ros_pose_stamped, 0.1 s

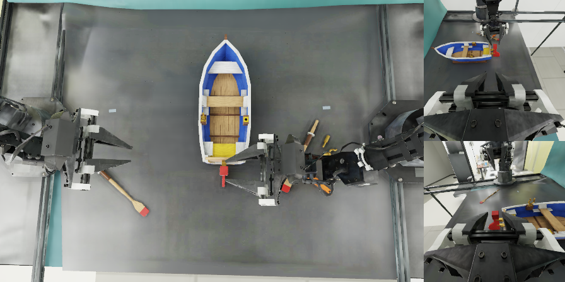R -86 -26 101, -1 98 -20, 100 -1 -8, 37. L -63 189 177, -3 -85 -53, -100 3 0, 22. Camera -149 -8 816, 18 3 -98, 2 -100 -3
right_pose: {position: {x: -0.0860, y: -0.0257, z: 0.1010}, orientation: {x: -0.568, y: -0.528, z: -0.425, w: 0.466}}
right_gripper: {position: 0.0371}
left_pose: {position: {x: -0.0628, y: 0.1894, z: 0.1772}, orientation: {x: 0.610, y: -0.628, z: 0.335, w: 0.348}}
left_gripper: {position: 0.0219}

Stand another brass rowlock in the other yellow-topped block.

right_pose: {position: {x: -0.0807, y: -0.0594, z: 0.1139}, orientation: {x: -0.580, y: -0.549, z: -0.401, w: 0.449}}
right_gripper: {position: 0.0375}
left_pose: {position: {x: -0.0628, y: 0.1894, z: 0.1771}, orientation: {x: 0.611, y: -0.628, z: 0.335, w: 0.348}}
left_gripper: {position: 0.0225}
